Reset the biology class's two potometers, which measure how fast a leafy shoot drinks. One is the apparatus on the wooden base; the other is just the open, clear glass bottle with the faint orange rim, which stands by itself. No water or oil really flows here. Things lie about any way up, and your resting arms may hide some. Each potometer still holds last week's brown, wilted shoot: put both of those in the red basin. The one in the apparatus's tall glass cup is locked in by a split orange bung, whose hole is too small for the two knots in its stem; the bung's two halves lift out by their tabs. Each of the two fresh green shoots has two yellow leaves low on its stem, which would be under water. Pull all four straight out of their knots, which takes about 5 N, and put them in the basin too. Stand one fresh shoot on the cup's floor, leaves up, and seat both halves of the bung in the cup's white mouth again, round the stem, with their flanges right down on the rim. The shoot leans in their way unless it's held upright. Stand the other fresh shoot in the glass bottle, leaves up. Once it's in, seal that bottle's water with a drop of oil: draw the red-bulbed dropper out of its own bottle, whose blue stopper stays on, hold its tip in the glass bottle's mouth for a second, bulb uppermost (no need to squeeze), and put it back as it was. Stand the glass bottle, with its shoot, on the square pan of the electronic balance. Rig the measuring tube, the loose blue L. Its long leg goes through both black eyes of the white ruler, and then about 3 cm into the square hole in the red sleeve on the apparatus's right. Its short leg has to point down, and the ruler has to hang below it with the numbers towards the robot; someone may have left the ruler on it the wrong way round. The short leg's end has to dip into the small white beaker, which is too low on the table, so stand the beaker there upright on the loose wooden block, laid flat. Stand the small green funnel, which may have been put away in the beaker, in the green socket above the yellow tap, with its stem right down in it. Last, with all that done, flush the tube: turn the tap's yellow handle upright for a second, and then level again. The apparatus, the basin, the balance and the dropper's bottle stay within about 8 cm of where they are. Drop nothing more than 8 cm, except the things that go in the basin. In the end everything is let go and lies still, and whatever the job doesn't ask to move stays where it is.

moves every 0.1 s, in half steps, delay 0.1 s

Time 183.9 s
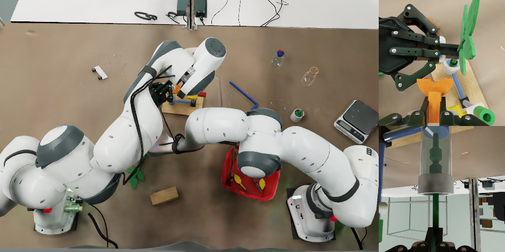C565 R479742417547526584413500549007e552683323 L492736400469594517547499588016e435658298

R499502497 L504544527497496505490
R499502497 L503542525497498505490
R499502497 L504532527
R499502497 L506522528
R499502497 L507518526
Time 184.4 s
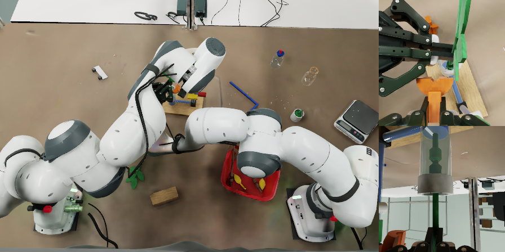C565 R479742417547526584413500549007e552683323 L492741403468594515544500590016e436660302

R499502497 L509518527
R499502497 L509516523
R499502497 L510514518
R499502497 L510512514
R499502497 L511510512
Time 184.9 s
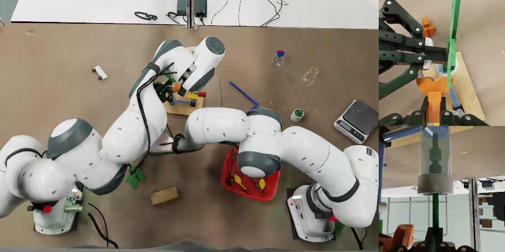C565 R479742417547526584413500549007e552683323 L492742406468593515544500590016e437662304

R499502497 L511508509
R499502497 L506504506
R499502497 L502502504
R499502497
R499502497
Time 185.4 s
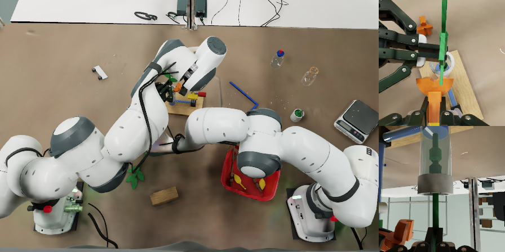C565 R479742417547526584413500549007e552683323 L493743407468593516544500590016e437663306

R499502497
R499502497
R499502497
R499502497
R499502497
R499502497
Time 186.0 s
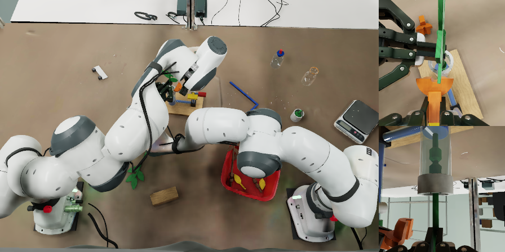C565 R479742417547526584413500549007e552683323 L493744407468593515545501590016e438663307

R499502497
R499502497
R499502497
R499502497
R499502497
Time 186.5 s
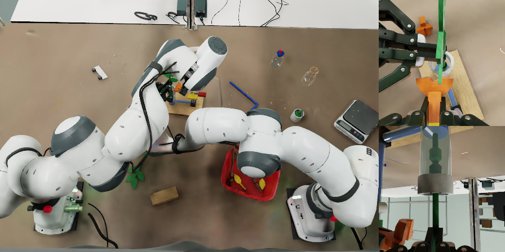C565 R479742417547526584413500549007e552683323 L493744407467593515545501589016e438663307

R499502497
R499498494 L500502500498500496490
R498494492 L500506500497500493490
R498494492 L501508503495500490490
R498494492 L502510501493500486490
R498494492 L504514500490500482490
R498494492 L506514499491500480490
R499494494 L508514495491500477490
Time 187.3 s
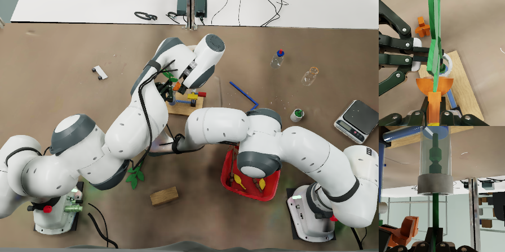C565 R478742417547526584413500549007e552683323 L492744409468594514546502589016e438663308

R499494497 L509512494491500477490
R499494497 L508510491489500476490
R499494497 L508510491489500476490
R499494497 L504510493491500477490
R499494497 L500510496491500477490
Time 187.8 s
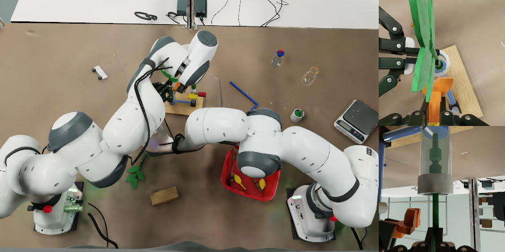C565 R478742417547526584413500549007e552683323 L492746410475596510546503589016e437662309

R499494497 L496510495493498481490
R499494497 L493508496494498484490
R499494497 L493510496497498486490
R499494497 L495512497497498486490
R499494497 L494510498499498487490
